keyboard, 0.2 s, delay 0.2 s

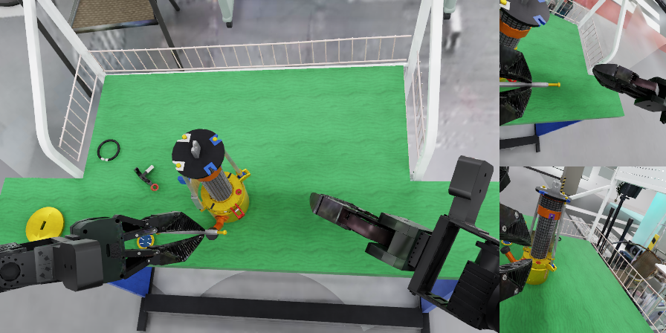R -11 679 234, -72 39 57, 54 83 11, 19. L -186 656 186, 74 61 28, 2 39 -92, 7. Camera 874, -15 91 39, 99 16 0

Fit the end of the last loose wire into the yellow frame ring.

L> d19 s5 i4 e2 l2 x7
